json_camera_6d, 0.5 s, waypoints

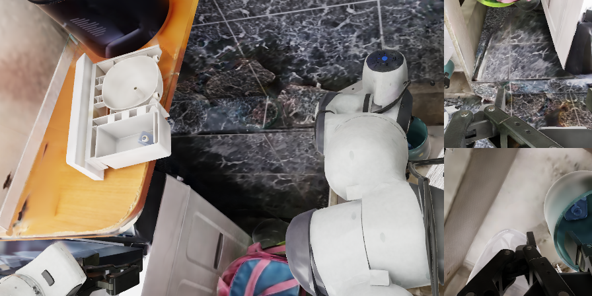R 422 -12 1100, 31 46 83, 90 -43 -10, 38. L -180 199 742, 40 -4 91, -92 -1 40, 88. Camera 1218, -37 -42 -83
{"right": {"position": [0.422, -0.012, 1.100], "rotation": [-0.308, -0.776, 0.550, 0.899, -0.426, -0.097], "gripper": 0.038}, "left": {"position": [-0.180, 0.199, 0.742], "rotation": [0.006, 0.999, 0.042, -0.915, -0.011, 0.403], "gripper": 0.088}}

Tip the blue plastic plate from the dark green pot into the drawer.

{"right": {"position": [0.434, -0.009, 1.122], "rotation": [-0.311, -0.781, 0.542, 0.891, -0.438, -0.120], "gripper": 0.038}, "left": {"position": [-0.180, 0.199, 0.742], "rotation": [0.006, 0.999, 0.042, -0.915, -0.011, 0.403], "gripper": 0.088}}
